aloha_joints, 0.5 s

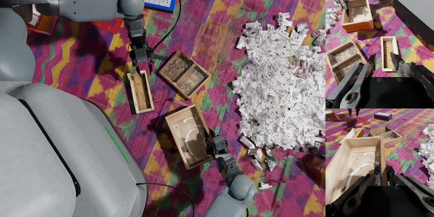R joints -58 54 0 68 4 12 -56, 362 -145 77, 14 76 -63, 98 -19 -1, 14. L joints 47 -42 15 -75 -2 -23 72, 274 179 120, -28 -67 -69, -93 38 1, 38. Camera 206 -47 1233, 4 6 -100, 83 -55 0
[0.822, -0.728, 0.263, -1.309, -0.042, -0.409, 1.259, 0.38, -1.011, 0.936, 0.008, 1.181, 0.064, 0.218, -0.972, 0.14]

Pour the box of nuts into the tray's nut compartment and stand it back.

[0.822, -0.728, 0.263, -1.309, -0.042, -0.409, 1.259, 0.38, -1.010, 0.895, -0.012, 1.432, -0.085, 0.123, -0.896, 0.00]
